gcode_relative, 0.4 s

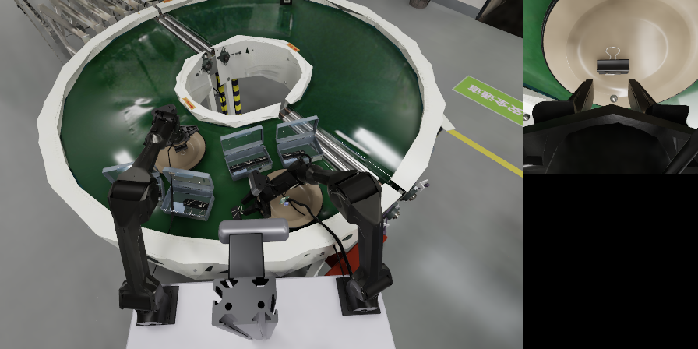R 274 34 41, -22 81 -55, -97 -13 19, 37. L 539 270 86, 42 15 -90, -37 93 -2, 38. Camera -128 -18 877, 54 -2 -84, -6 -100 -2

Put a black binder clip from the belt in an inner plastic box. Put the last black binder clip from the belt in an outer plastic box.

T1 G91 G1 X1.0 Y-2.0 Z6.5 A-10.7 B-9.8 C-1.5 S38.2
T2 G91 G1 X0.0 Y0.0 Z0.0 A0.0 B0.0 C0.0 S38.1
